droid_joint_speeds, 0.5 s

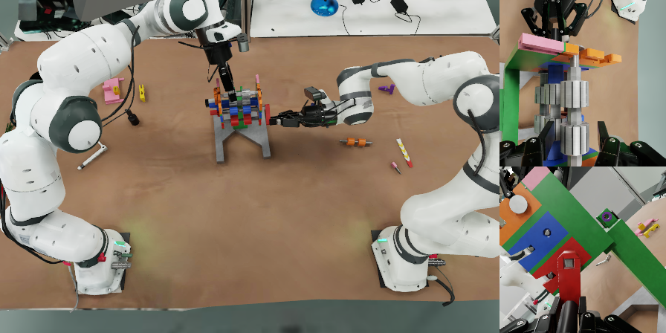R joints -22 35 46 -130 90 119 -115, 412 -80 199, -11 99 -1, 74 8 -67, 23. L joints -22 30 -20 -75 -24 86 44, 431 53 326, -55 -29 -78, -80 -7 59, 47. Camera -177 3 1172, 39 0 -92, -1 -100 0

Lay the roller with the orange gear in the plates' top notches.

[0.03, 0.02, 0.02, 0.02, 0.03, 0.04, -0.01, 1.00, 0.00, 0.00, 0.00, 0.00, 0.00, 0.00, 0.00, 0.44]
